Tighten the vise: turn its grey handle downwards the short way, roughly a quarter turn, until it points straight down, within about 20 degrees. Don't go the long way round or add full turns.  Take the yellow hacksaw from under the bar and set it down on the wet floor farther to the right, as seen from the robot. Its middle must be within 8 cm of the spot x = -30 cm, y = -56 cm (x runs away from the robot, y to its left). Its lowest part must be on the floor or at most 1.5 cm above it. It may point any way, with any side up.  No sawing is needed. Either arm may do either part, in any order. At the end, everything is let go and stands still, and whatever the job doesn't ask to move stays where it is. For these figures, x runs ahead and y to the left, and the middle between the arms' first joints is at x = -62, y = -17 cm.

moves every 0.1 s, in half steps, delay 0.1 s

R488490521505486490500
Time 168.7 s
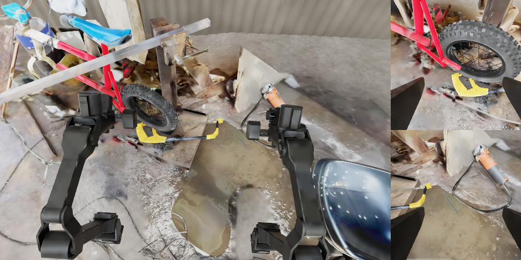C557 R571672361506567574600500493086 L432665371506561579600498494087

R476480542510472481500
R458466566519458468500
R445458579525450462500
R437458582528448457500
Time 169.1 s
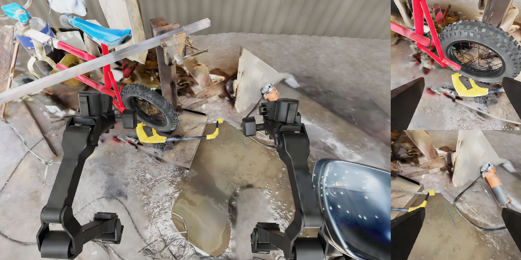C557 R564666373497558582597481517086 L432665371506561579600498494086

R436458576530450455500
R432458570532452453500
R430456568534454453500
R427458563536456455500
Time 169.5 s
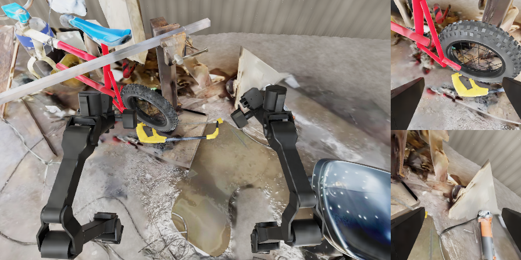C557 R550659389483542589575447540086 L432665371506561579600498494086

R423460559538458453500
R420462553542462452500
R420460547544464454500
R417462541544466454500
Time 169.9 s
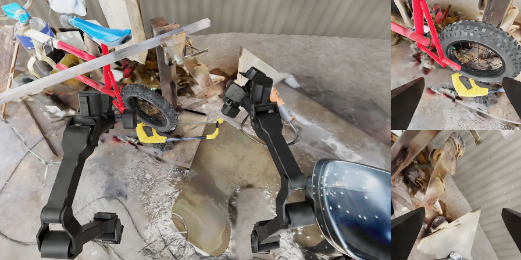C557 R537652399469527591546420539086 L432665371506561579600498494086

R417464537546468454500
R424468529545474458500
R432474522541478464500
R449480512532484473500
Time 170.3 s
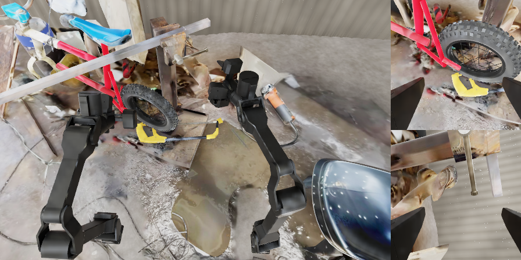C557 R521646406455511589512402518086 L432665371506561579600498494086

R462486507523488482500
R480492504511496491500
R492496501
hold
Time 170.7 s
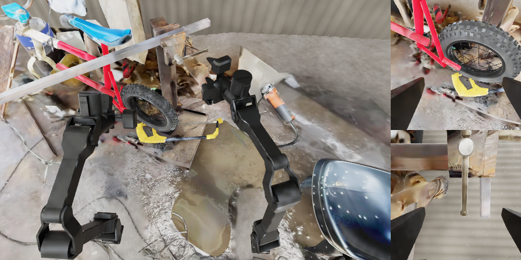C557 R514644408450505586500400505086 L432665371506561579600498494086

hold
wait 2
R492496525500500500470
R482492548502500498470
R472490569502500498464
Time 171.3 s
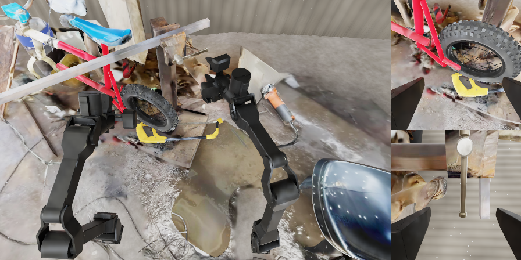C557 R513643413450505586500400505051 L432665371506561579600498494086

R465492577502500498485
R466496571502500498488
R471498559
R479498540
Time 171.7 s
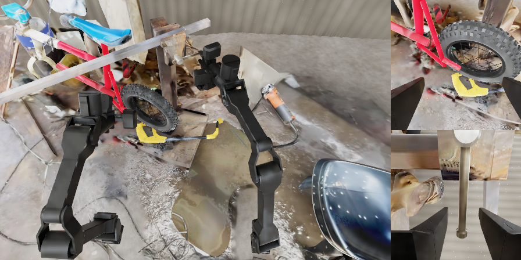C557 R506643427450505586498400504027 L432665371506561579600498494086

R484498527
R491500515500500500484
R496500504500500500484
hold
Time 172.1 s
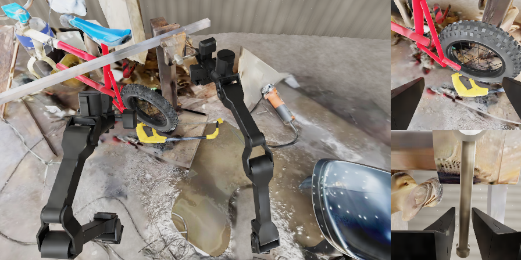C557 R504643430450505586498400505015 L432665371506561579600498494086

hold
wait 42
R498510500493500513500
R498520500484500525500
R496534498475498540500
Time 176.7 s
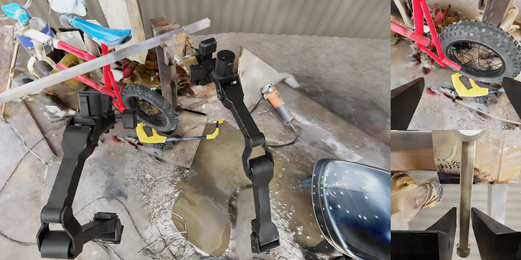C557 R504643430450504587503400506016 L432665371506561579600498494086

R494542497470498549500
R490544495468500551500
R487542491468500553500
R483538489468500553500
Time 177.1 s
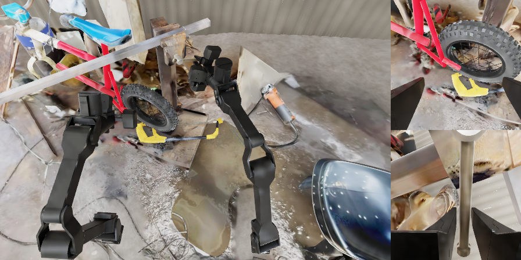C557 R503652429450505586539412527016 L432665371506561579600498494086

R479538488468500553500
R477534488468500553500
R473532484468500553500
R471528484468500551500
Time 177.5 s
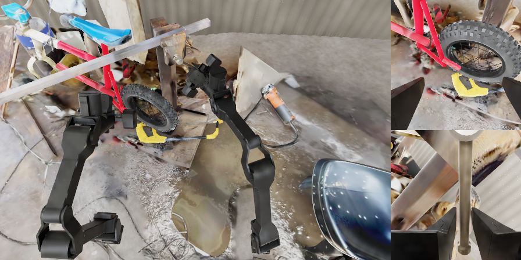C557 R499658427450504586564435541016 L432665371506561579600498494086

R468526483468500551500
R466518481470500553500
R464516477468500553500
R466512481472500547500
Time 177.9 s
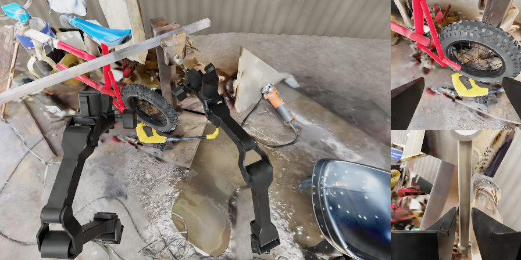C557 R492663423450504587584477549016 L432665371506561579600498494086

R470506482477500540500
R479504488484498529500
R483502491488498519500
R492500495493500509500
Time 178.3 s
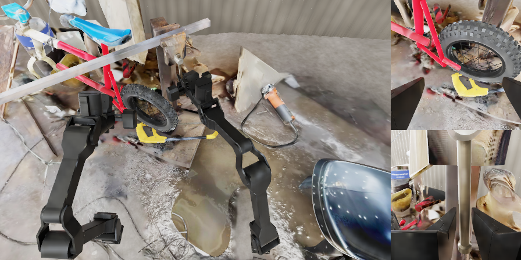C557 R488664420450504587587500550016 L432665371506561579600498494086

R496500496
hold
hold
hold
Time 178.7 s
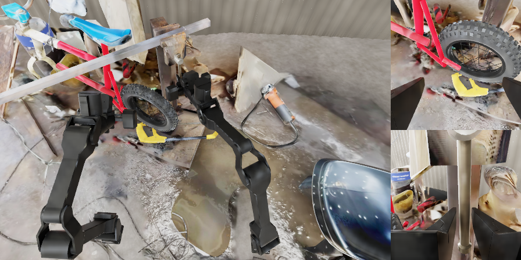C557 R487664420451505587587503549016 L432665371506561579600498494086

R498498498500498500518
R500500500500498500518
R500502500500500500508
R504500502
hold
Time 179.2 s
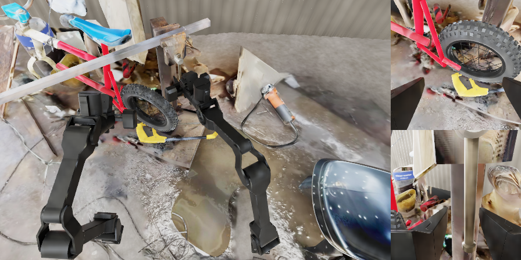C557 R486665419449505586586503551034 L432665371506561579600498494086

hold
hold
R524492480498500502526
R545488460494500505526
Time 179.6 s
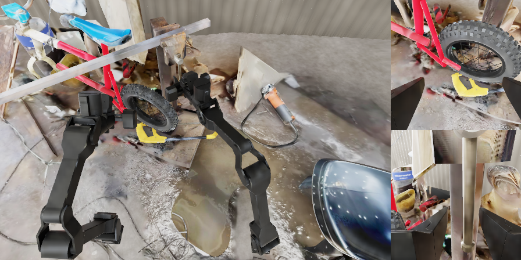C557 R487665419450505586586504550040 L432665371506561579600498494086

R561510444473500514513
R563532438452500524500
R548550450440504531500
R531558469438508531500
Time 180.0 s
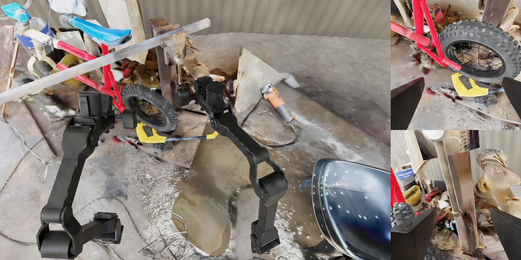C557 R499667408450518585585525546060 L432665371506561579600498494086

R514562479438512531500
R511558483438516531500
R509558485438520529500
R507560485438522527500
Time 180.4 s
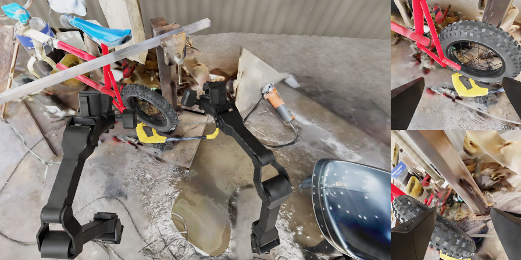C557 R502679402452544576578560514060 L432665371506561579600498494086

R505560484440524525500
R505558484440526525500
R502558482440530523500
R502560480442532521500
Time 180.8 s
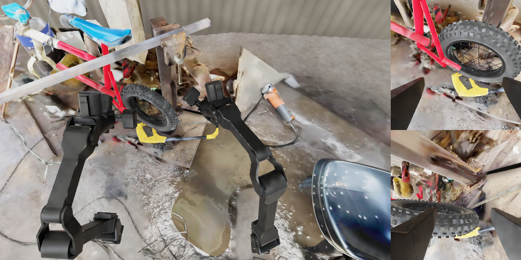C557 R503689398456563564568570477060 L432665371506561579600498494086

R502558480443536519500
R500558478443538517500
R500560476443540513500
R502564476445542511500
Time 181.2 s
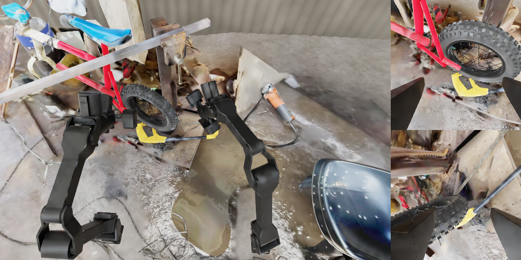C557 R504700394462580546548560436060 L432665371506561579600498494086

R500570476446546507500
R500578478446548505500
R495584484456540502500
R493590491464534499500
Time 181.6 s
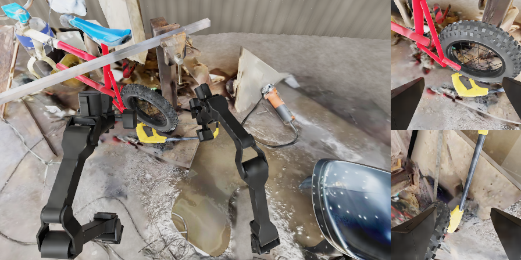C557 R503714389470592525520532407060 L432665371506561579600498494086

R492574499478520498500
R494554505490510499500
R496526504
R500510502
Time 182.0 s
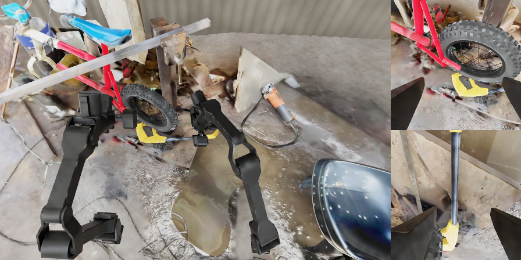C557 R502727388474595516508519402060 L432665371506561579600498494086

hold
hold
R487522509498498504491
R471544519497498508491
R462570525497498512488
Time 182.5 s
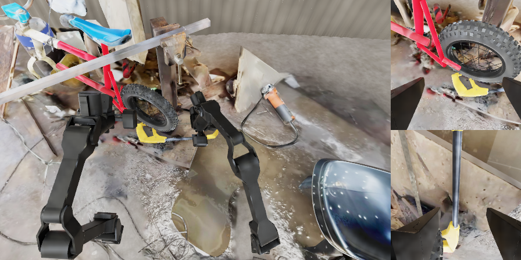C557 R500730389472595516509519402051 L432665371506561579600498494086

R458582528497498512488
R468572523497498510500
R475560516499498506500
R485544511
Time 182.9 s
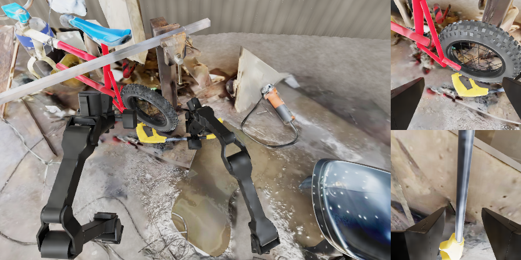C557 R493746394465593513509517402039 L432665371506561579600498494086

R489532509
R494520505
R496514504
R498508500500500500475
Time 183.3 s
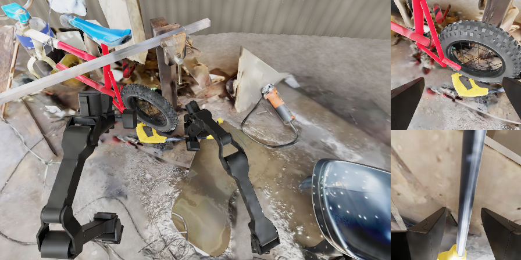C557 R492751395465593513509517402039 L432665371506561579600498494086

R500502500500500500475
R500504500498500500489
R500502500500500500495
R500502500500500500495
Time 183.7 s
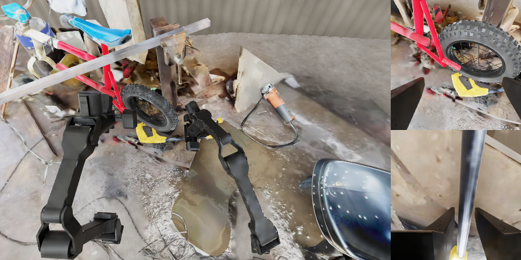C557 R492752395464593513508517402019 L432665371506561579600498494086

R500502500500500500495
R500500500500500500505
hold
hold
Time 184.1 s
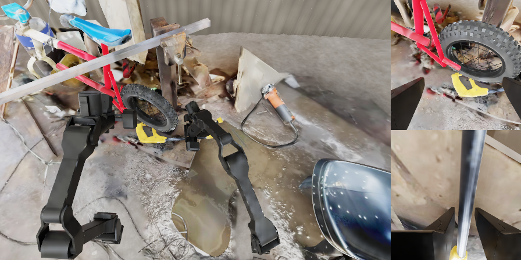C557 R492752395464592513508517402019 L432665371506561579600498494086

hold
R505498492496500500500
R508494481494500501500
R517496460488500499500
R523500442482500498500
R525498438482500498500
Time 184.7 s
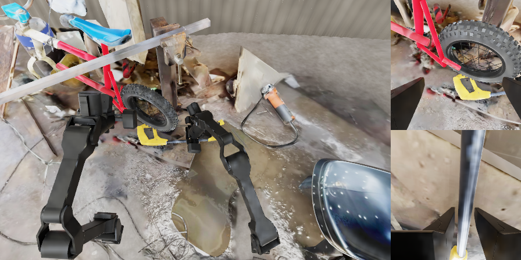C557 R494751390465593508508511401019 L432665371506561579600498494086

R525496438482500500500
R520496448484500499500
R517496460488500499500
R506494479494498501490
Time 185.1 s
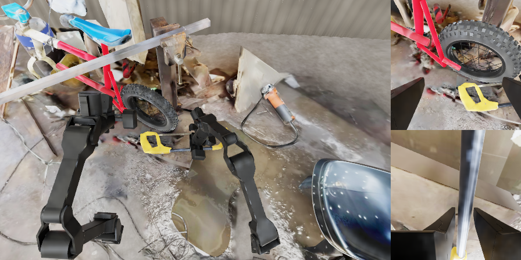C557 R499751378466594496507498400018 L432665371506561579600498494086

R501494494
R498494500502500502483
R498496502502500502484
R498496500500500500484
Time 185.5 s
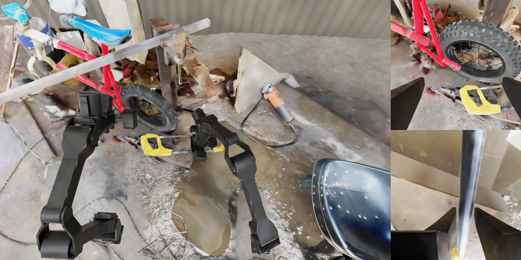C557 R500751376466594494508497400016 L432665371506561579600498494086

R498492502502500500484
R498490500
R500484498
R503476494
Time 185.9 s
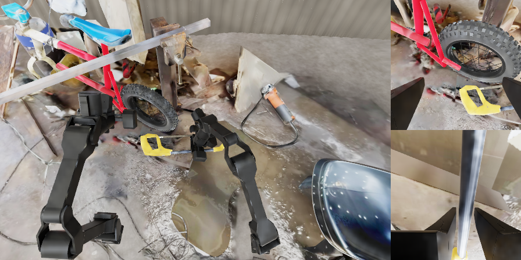C557 R500750376467594494508497400016 L432665371506561579600498494086

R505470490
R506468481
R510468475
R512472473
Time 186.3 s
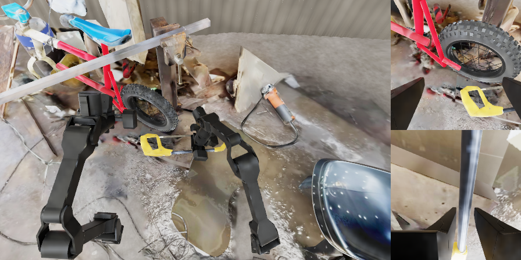C557 R501744374466594495508498400008 L432665371506561579600498494086

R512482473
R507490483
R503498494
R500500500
